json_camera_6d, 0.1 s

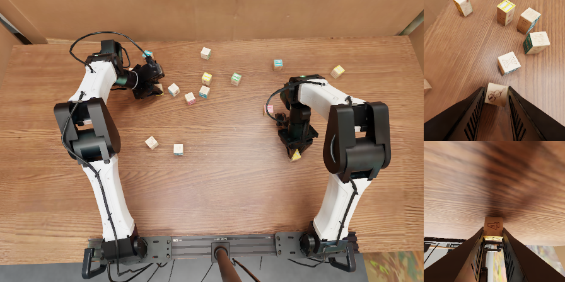R 273 40 792, 14 74 66, 96 -26 9, 29. L -197 -194 868, 58 2 82, 37 89 -28, 34. Camera 790, 0 -32 -95
{"right": {"position": [0.273, 0.040, 0.792], "rotation": [-0.241, -0.620, 0.747, 0.960, -0.264, 0.091], "gripper": 0.029}, "left": {"position": [-0.197, -0.194, 0.868], "rotation": [0.729, -0.464, -0.504, 0.370, 0.886, -0.281], "gripper": 0.034}}

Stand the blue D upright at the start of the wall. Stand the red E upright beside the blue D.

{"right": {"position": [0.273, 0.041, 0.792], "rotation": [-0.241, -0.620, 0.747, 0.960, -0.264, 0.091], "gripper": 0.020}, "left": {"position": [-0.198, -0.189, 0.872], "rotation": [0.730, -0.478, -0.488, 0.377, 0.878, -0.295], "gripper": 0.020}}
